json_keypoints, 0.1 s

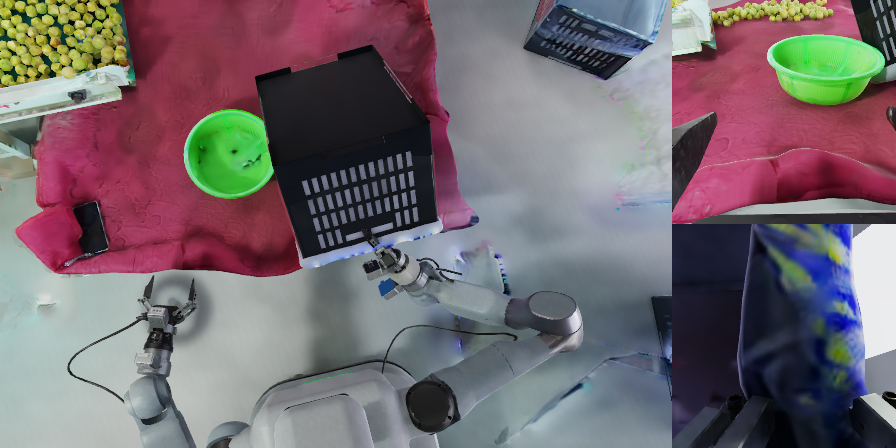R 408 -177 668, 57 47 67, -75 -2 66, 13. L 418 317 534, 92 -29 -27, -30 -95 -1, 101. Camera 254 -54 1843, 15 -5 -99, -23 -97 2
{"right": {"points": [339.0, -233.7, 587.4, 420.2, -176.6, 656.8, 395.5, -177.3, 678.4]}, "left": {"points": [307.7, 351.1, 566.0, 399.8, 258.7, 533.4, 436.2, 374.6, 534.2]}}

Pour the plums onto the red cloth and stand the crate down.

{"right": {"points": [347.7, -234.7, 586.5, 425.3, -179.4, 660.1, 410.3, -179.5, 673.3]}}
